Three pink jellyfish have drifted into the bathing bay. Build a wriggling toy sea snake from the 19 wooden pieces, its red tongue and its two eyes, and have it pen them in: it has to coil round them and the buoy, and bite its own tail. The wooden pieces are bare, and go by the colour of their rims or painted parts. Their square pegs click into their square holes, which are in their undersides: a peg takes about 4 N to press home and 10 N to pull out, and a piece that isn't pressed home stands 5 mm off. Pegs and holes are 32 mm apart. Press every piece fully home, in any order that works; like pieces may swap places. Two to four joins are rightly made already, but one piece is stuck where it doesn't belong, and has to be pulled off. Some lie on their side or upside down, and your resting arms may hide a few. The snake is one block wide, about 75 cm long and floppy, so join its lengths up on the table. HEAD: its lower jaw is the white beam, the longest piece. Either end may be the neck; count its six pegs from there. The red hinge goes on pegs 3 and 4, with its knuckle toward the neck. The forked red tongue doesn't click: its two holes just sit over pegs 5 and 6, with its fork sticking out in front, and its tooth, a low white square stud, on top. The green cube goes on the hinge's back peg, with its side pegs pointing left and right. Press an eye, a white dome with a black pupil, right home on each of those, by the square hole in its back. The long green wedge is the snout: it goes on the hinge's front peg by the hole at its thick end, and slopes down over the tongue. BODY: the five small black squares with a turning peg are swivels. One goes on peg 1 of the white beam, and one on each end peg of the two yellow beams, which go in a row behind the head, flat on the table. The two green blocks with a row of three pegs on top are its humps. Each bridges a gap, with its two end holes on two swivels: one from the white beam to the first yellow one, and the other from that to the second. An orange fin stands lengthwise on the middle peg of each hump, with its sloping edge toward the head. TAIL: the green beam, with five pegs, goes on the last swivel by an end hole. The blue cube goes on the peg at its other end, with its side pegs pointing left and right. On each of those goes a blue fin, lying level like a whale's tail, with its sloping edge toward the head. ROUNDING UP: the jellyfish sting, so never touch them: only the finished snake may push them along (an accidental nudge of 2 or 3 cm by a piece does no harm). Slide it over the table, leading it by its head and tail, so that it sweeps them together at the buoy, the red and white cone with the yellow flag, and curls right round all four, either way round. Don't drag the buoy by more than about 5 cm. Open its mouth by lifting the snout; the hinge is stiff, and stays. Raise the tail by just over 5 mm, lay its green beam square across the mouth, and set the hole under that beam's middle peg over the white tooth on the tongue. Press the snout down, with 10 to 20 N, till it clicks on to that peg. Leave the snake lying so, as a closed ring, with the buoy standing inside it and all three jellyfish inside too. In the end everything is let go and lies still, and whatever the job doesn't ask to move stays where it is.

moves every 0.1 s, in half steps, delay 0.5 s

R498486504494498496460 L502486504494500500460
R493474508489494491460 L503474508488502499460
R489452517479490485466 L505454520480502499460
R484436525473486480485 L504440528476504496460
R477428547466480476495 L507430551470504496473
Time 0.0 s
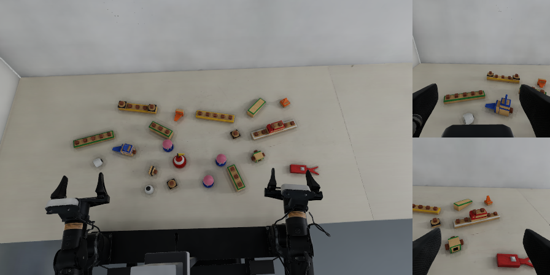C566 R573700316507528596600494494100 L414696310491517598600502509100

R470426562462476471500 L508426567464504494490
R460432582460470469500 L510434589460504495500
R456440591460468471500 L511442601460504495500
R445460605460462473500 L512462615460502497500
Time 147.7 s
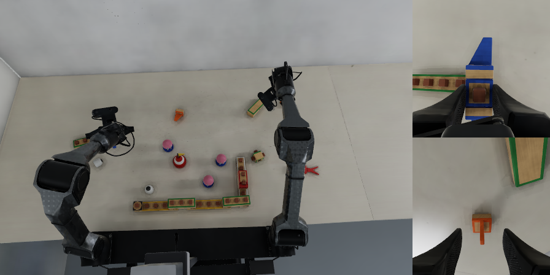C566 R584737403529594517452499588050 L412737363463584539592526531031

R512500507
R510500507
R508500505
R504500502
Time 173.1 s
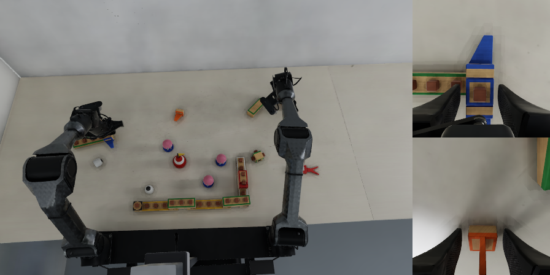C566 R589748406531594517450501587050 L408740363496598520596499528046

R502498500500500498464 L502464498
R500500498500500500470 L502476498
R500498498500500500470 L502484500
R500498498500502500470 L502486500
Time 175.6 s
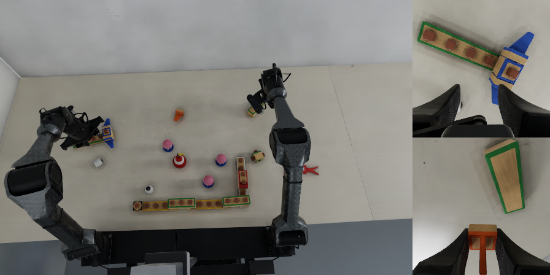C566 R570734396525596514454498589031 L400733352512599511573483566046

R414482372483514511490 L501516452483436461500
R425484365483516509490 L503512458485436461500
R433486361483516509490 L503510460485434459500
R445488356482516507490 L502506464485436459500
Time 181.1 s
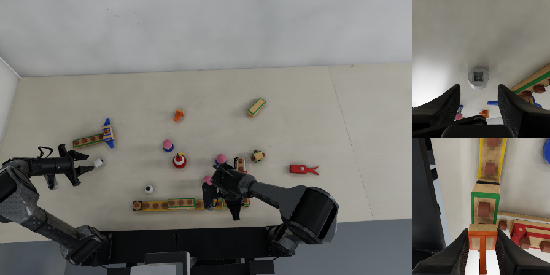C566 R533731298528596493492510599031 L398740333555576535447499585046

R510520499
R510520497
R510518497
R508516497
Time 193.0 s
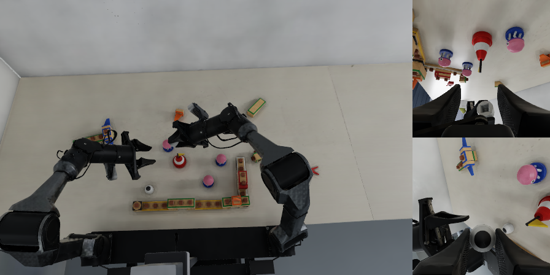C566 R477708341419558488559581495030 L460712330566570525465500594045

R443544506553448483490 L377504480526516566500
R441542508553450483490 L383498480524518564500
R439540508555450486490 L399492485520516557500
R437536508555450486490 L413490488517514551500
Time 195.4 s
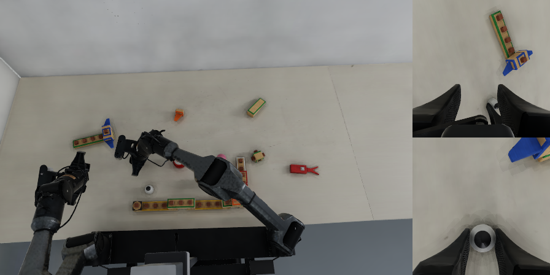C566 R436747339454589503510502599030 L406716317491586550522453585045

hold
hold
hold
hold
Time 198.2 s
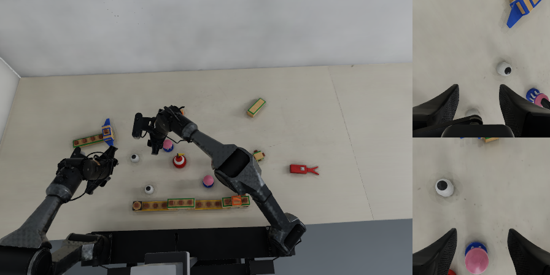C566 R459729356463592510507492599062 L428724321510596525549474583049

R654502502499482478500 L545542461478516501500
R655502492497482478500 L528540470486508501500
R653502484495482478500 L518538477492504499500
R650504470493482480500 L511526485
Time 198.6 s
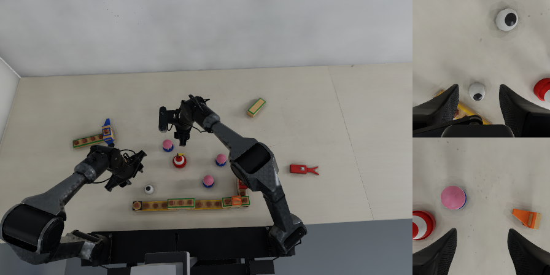C566 R482728364473595513499487599062 L446732317514599501569490572049

R649504460491480479500 L507516484
R646506448489480481500 L505508484
R644506437487480481500 L503506484
R637508427485480483500 L503504482
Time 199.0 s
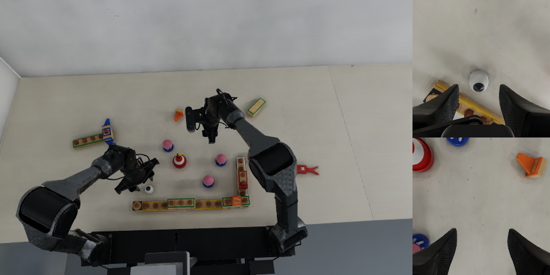C566 R508727366482598512489486598062 L452738312513599489575498566049

R630510418485478483500 L501504486
R603518425485480487500 L501502490
R583524433487484491500 L500500496
R545540459490490495500
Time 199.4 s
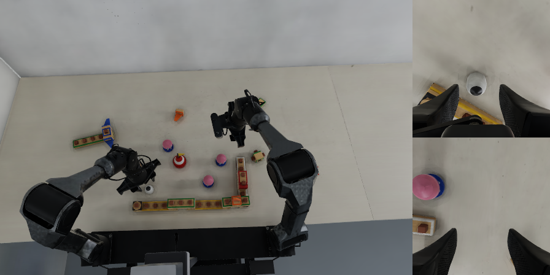C566 R535727359492599508477490597062 L453740312513599489576497565049

R518554477494494498500
R503556492
R502556494
R501540492494498500500
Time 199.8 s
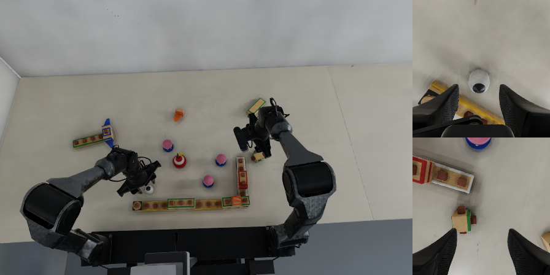C566 R552728349498600502468497595062 L453741311513598488575498566049

R501526492494498500500
R501516490494498500500
R501514490494498500500
R501514490494498500500
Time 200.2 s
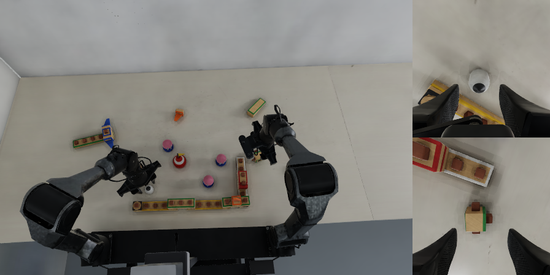C566 R556734346500600501466499594062 L453741311513598488575498566049

R499512490494498500500
R499510492
R498506494
R500504496
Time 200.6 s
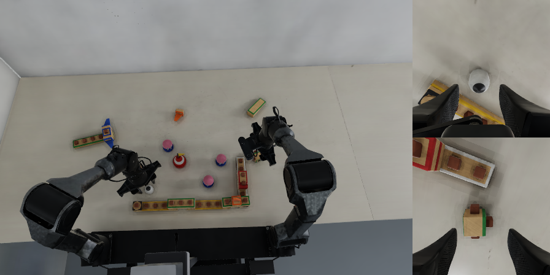C566 R556737346500600502466498594062 L453741311513598488575498566049

hold
hold
hold
hold
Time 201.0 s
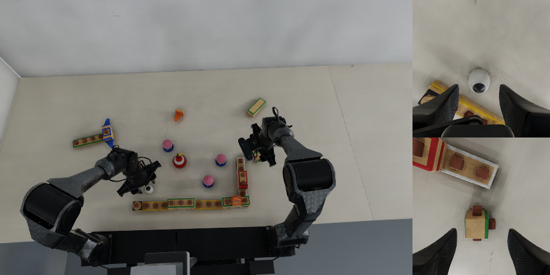C566 R556738345500600500465500594062 L453741311513598488575498566049

R504516500
R506532500500502500500
R504542500
R500544502
R500534504
R500524504
R498510504
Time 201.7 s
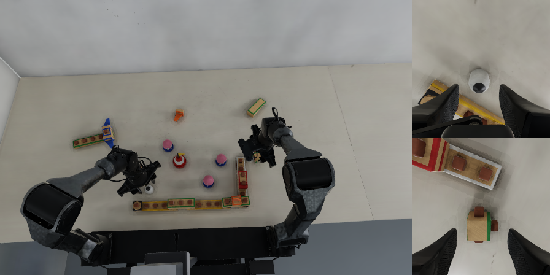C566 R556740344500600499464501593062 L453741311513598488575498566049

R498504504
hold
hold
hold
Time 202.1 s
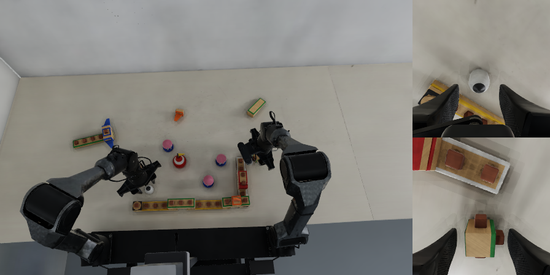C566 R557747344501600498465502593062 L453741311513598488575498566049

hold
R500500502500502502460
R500500502500500502460
R500498502500500500460
R502498502500500500460
R502498502500500500460
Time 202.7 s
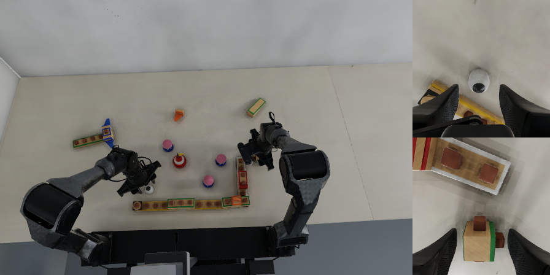C566 R556748344500600499465501594062 L453741311513598488575498566049

R502498502502500500460
hold
hold
hold
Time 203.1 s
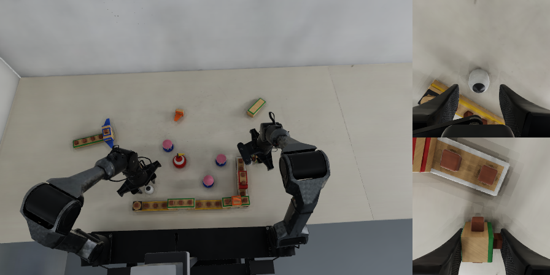C566 R556748344500600498465501594043 L453741311513598488575498566049

hold
R502480502 L502516498500496500500
R504462502 L504530494500492500500
R502446502 L504540494500492500500
R500440498 L506544494502494500500
R500444496 L504536496
R500450494 L504526498
R500468496 L502514498
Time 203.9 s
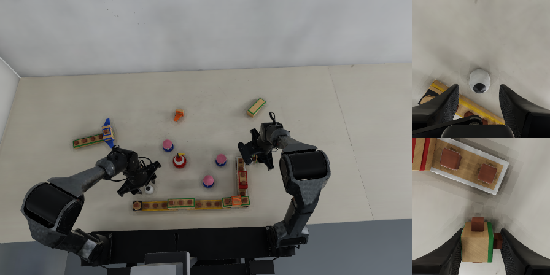C566 R556747345500600499465501594043 L453742310513598487575499566049

R500482496 L502508498
R500490498 L500506498
R500490498 L500506498
R502490498 L500504498
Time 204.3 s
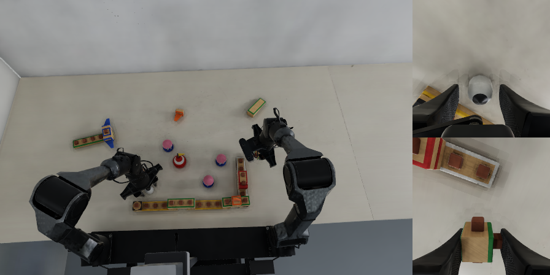C566 R556738345499600500466499594043 L454748309513598487573499568049

R502490498 L500504498
R500492498 L500504498502500500460
L500502498500500500460
L500500500500500500466
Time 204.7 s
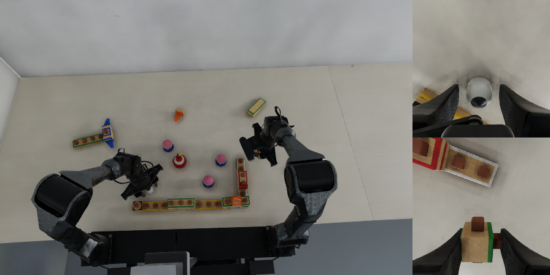C566 R556737345499600500466500594043 L454749310513598487573499568049

L500500500500500500471
L500500500500500500471
L500500500500500500471
hold
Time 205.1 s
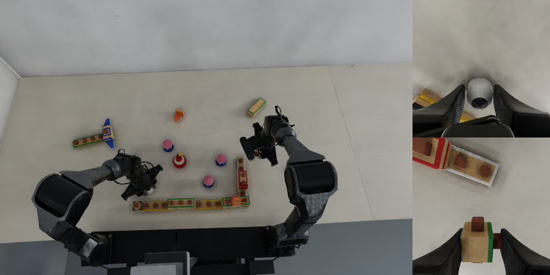C566 R557735345499600499465500594042 L454749309513598488573499568032

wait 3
R488500497498510504490 L500478500
R476500496498520506490 L500456502500502498490
R458500491493536512490 L508444505503514488490
R443498488491546517490 L513442509505526480490
R429496485489558521490 L519448513512540473490
R421496483484566525490 L525454518514544467490
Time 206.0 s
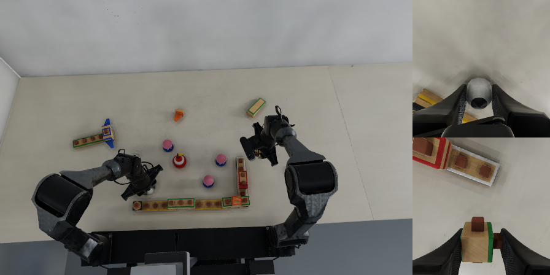C566 R557735345499600499465500594043 L454749309513598488573498568030

R415494480480572525490 L529456522520546465490
R413490480478572525490 L528456524524546466490
R413488478474572524490 L528454528528546466490
R413486476472572524490 L526452530532546468490
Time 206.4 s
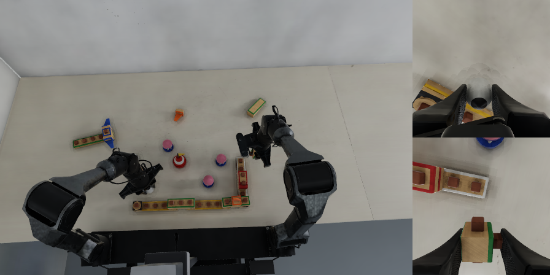C566 R551735344494600497484502599043 L455743309518597488578493562030

R413482476468570522490 L524450532536546470490
R413480478466568522490 L522448534540544471490
R415476476464568522490 L520446535544542471490
R415476476462568522490 L518444537546542473490
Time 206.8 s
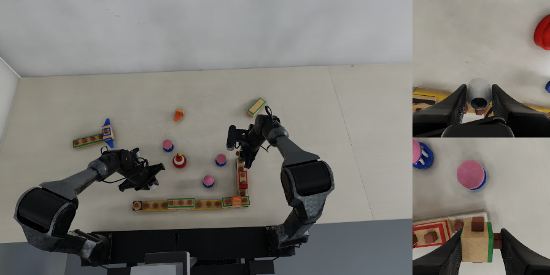C566 R538733341480598493522511597043 L460737312533594490588473539030

R415474476458566521490 L515444539550540477490
R417470476457564519490 L511442539551538479490
R418466474453562519490 L509440541555536482490
R418466474451560519490 L507438543557534484490
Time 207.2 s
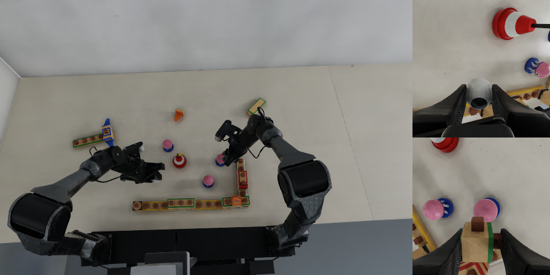C566 R525730338465593489555530578043 L463731317547588498588453509030

R420464475449558517490 L503442538555530488490
R422462475447556517490 L502444536551526489490
R424460475445554516490 L498452528543520493490
R425458475443552514490 L498456524536516494490
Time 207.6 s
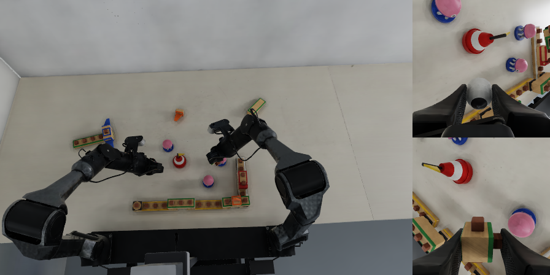C566 R513726334451586484574550545043 L466724324558581509580445477030

R433460478445544512490 L499462518528512494490
R443464480449538511490 L499466514524510496490
R453472483459530509490 L501472508516508495490
R461478485463526508490 L502478502510504497490
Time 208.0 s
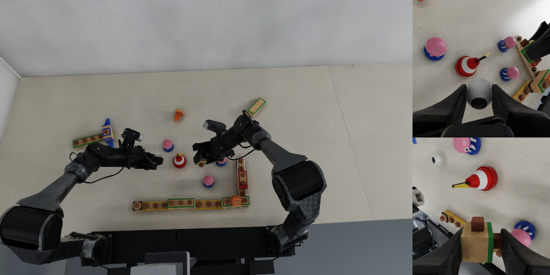C566 R500720330439577480578563504043 L466717330565573521571451450030

R469484488472520506490 L502482500506502496490
R475486490476516506490 L502484500
R482492495484510505490 L502484500
R490496495490504503490 L502484500
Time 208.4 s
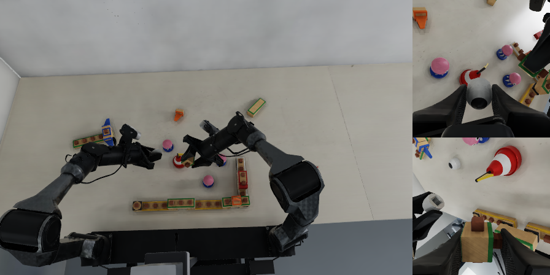C566 R491713326429567477570563467043 L466714334568569527567458439030

R494502498494502502490 L502486500
R494502498 L502490500
R494502500 L500494500
R494504500 L500496502
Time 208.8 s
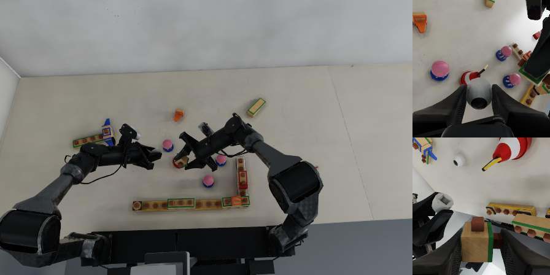C566 R486710325425561476564559451043 L466713334568568528566459437030

R496504500
hold
hold
hold
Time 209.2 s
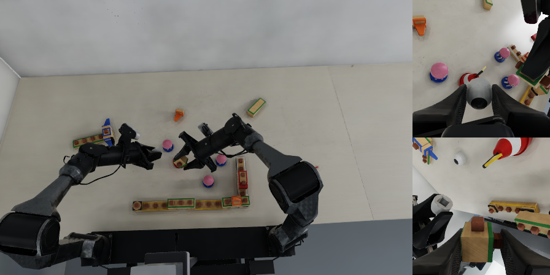C566 R486710324424560476563558449043 L466712334569567528566459437030

hold
hold
hold
hold
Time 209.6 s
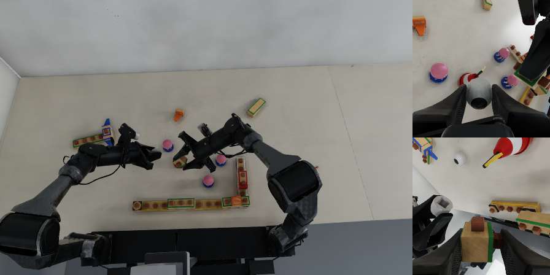C566 R485710324424560475562558448043 L466711334569567528566459437030

R503504510496506498490 L501510490494502506490
R505508520490512493490 L501520478489502509490
R508512533485522491490 L498532468481500519490
R509516541481528489490 L493542459478498525490
R513520547479530487490 L483548459478494533490
R513520551481532485490 L475552460481490539490
R513518547483528487490 L468548468487488541490
R513516541487526487490 L464544474491486542490
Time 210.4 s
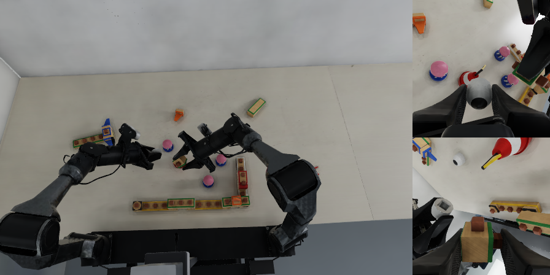C566 R485711325424560475562556445043 L466712333568569526566459438030

R512514535489522489490 L465532488499484538490
R512514533491520491490 L466524496506482536490
R510510527496514494490 L473514508514482531490
R509508521500510496490 L479506515518484527490
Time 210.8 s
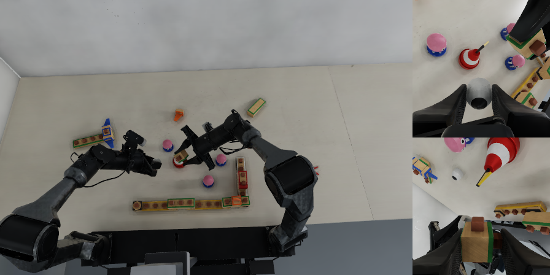C566 R486713330424561478556544430043 L464719325555581518574462444030

R507504516502506496490 L489496521525486520490
R507504515502506496490 L496488526527486514490
R507504513502506496490 L508478529532488508490
R507504513502506496490 L518472529534492502490
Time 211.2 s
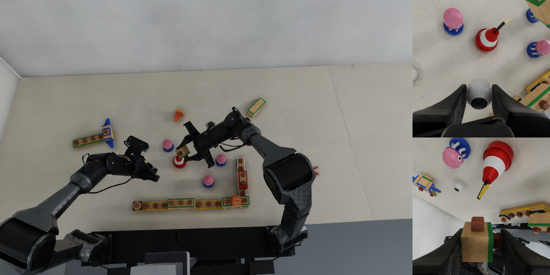C566 R486715334425563481550536422043 L459723322536591519584477451030

R507504511 L532464528534496496490
R506502506 L542460525535498490490
L555456518533502484490
L563454510531506480490
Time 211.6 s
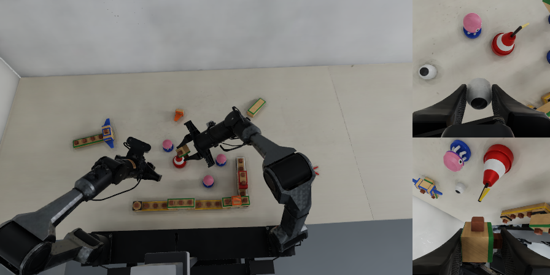C566 R487715334425563482550536421043 L457722325523592531590492457030

L572452501528510476490
L579452493526514474490
L577460487520516473490
L575468483516516475490
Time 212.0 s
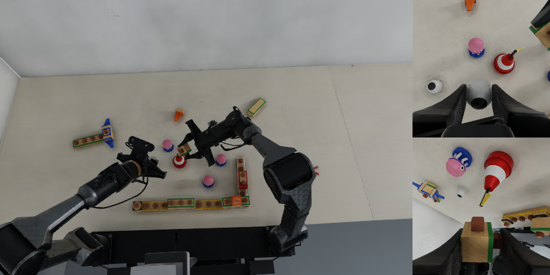C566 R487716336425565484548536420043 L461717329521585548592499460030

L561482488511516481490
L551494491507514486490
L536510496503510492490
L526522500498508498490
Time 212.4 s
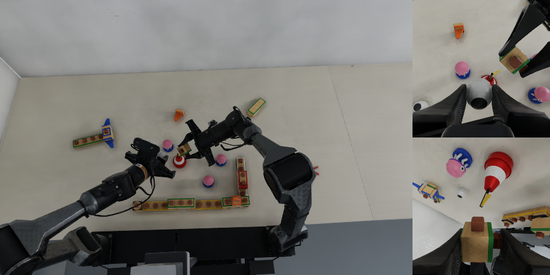C566 R488716336426565484548536420043 L471709331532574559591495458030

L522524499498506500490
L520522499498508500490
L516516497498506500490
L514512495498508500490
